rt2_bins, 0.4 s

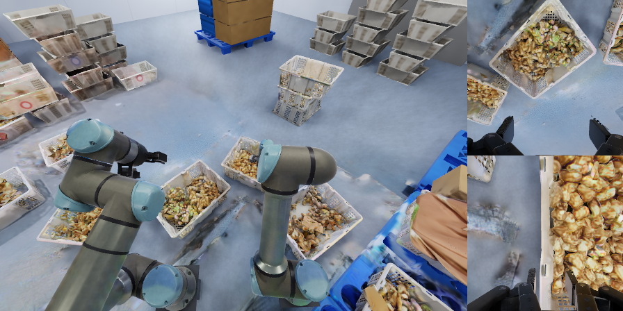R 594 -186 222, 0 0 -100, 86 -51 0, 37. L 376 313 703, 45 2 -89, 1 100 2, 88. Camera -41 8 1238, 63 -1 -78, -3 -100 -1

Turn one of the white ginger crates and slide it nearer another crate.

0 129 127 108 128 128 128 147 128 128 128 128 128 128 0
